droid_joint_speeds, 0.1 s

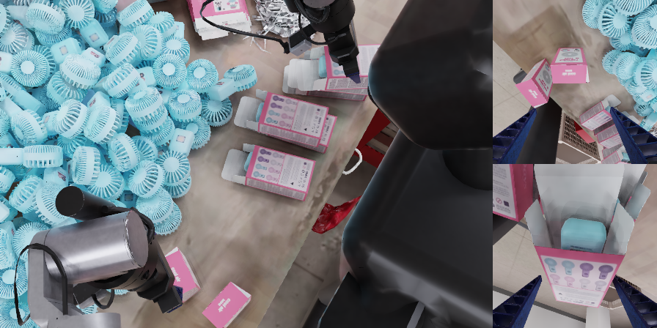R joints -78 -74 98 -103 -99 74 -83, 217 -331 139, -37 -6 -93, 55 -82 -17, 99. L joints -59 81 -50 -114 97 82 -18, 306 238 251, -7 -12 -99, 86 -51 0, 103. Camera 129 268 1113, 16 -27 -95, -86 -51 0

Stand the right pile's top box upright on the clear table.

[0.05, 0.02, 0.02, 0.00, 0.04, -0.05, 0.01, 0.06, 0.00, 0.00, 0.00, 0.00, 0.00, 0.00, 0.00, 0.00]
